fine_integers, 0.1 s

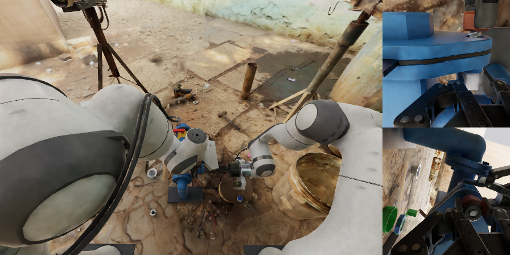R 388 -94 170, -3 100 -2, -28 1 96, 31. L 387 -16 175, 7 3 -100, -100 -4 -7, 30. Camera 60 -12 919, 64 1 -76, 1 -100 -1
38761,-9358,16994,-3304,20982,20758,3118,38664,-1584,17532,-22139,21278,-392,2951

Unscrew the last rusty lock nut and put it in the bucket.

38969,-9514,16896,-8147,17222,17332,28,38668,-1590,17544,-22157,21277,-392,28
